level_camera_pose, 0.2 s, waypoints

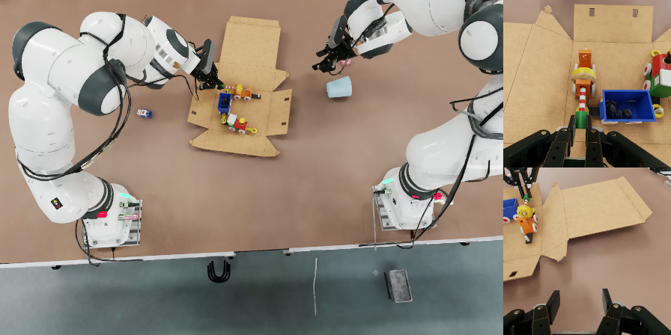R 235 1033 758, -62 76 18, 31 3 95, 59. L -141 1078 685, 56 82 -8, -14 0 -99, 16. Camera 1139, -1 95 31, 100 1 0
R559758440438576518531503595059 L465769421556582492486500401016

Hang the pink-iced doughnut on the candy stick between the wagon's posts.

R571756443440577521535501594060 L465769421556582492486500401000
